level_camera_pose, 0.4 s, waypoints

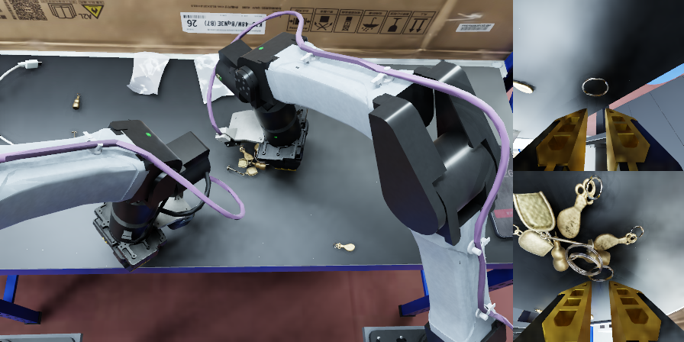R 105 691 327, 28 96 -1, 20 -5 98, 18. L -152 681 153, -24 95 -21, 65 0 -76, 19. Camera 704, 6 92 39, 100 -7 0
R526673332528596499520495598018 L462670288476595479565500424019

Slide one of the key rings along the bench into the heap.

R522676330527596494522500598018 L462670288476595479565500424018
